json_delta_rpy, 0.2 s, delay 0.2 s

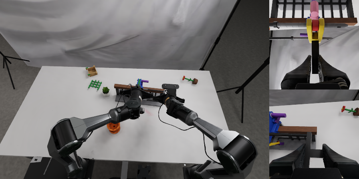R 368 -140 191, 72 0 -69, -3 -100 -4, 33. L 368 25 252, 86 -4 -51, 5 100 0, 14. Camera -98 10 910, 57 4 -82, 6 -100 0

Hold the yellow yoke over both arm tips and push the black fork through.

{"right": {"position": {"x": 0.7, "y": 5.1, "z": 0.2}, "grip": 0.19}, "left": {"grip": 0.00}}
